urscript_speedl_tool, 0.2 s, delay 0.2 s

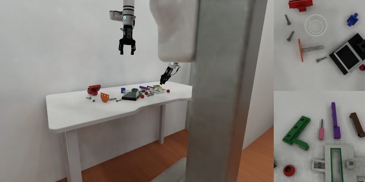R 192 191 1028, -32 87 37, 75 -1 66, 22. L -53 -19 808, -5 100 6, 80 0 60, 62. Camera 273, 0 24 97, 100 0 0

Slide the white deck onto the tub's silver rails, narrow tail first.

speedl(in_tool([-0.012, 0.028, -0.007, -0.02, 0.02, 0.06]), a=5) # right
rq_move(164) # right
speedl(in_tool([0.000, 0.000, 0.000, 0.00, 0.00, 0.00]), a=5) # left
rq_move(0) # left
